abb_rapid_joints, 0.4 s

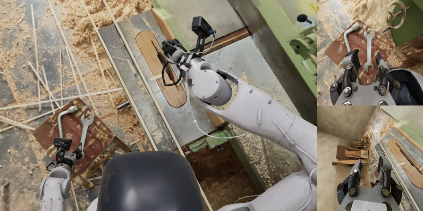R joints -128 49 146 -108 95 23 -14, 560 -67 301, 79 46 -40, 0 -65 -76, 48. L joints 118 -82 -101 -99 83 -16 -11, 302 324 -215, 78 -9 -61, -11 -99 0, 46. Camera 157 3 1002, 27 -6 -96, -2 -100 6
T_ROB_R: MoveAbsJ [-128.5,48.9,146.4,-107.7,94.7,23.3,-14.5], vmax, fine, tool0;
T_ROB_R: g_MoveTo 47.6;
T_ROB_L: MoveAbsJ [117.9,-82.5,-100.5,-99.4,82.8,-15.9,-10.9], vmax, fine, tool0;
T_ROB_L: g_MoveTo 45.7;

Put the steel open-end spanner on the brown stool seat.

Stop;
